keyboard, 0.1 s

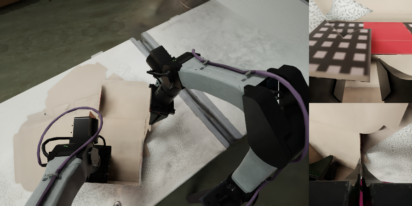R -9 612 253, -37 92 -8, 93 37 -7, 1. L -156 661 116, -15 98 11, 6 -11 99, 52. Camera 685, 0 89 46, 100 0 0

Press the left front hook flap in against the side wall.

R> d4 f4 w11 j3 x1 L> d1 w1
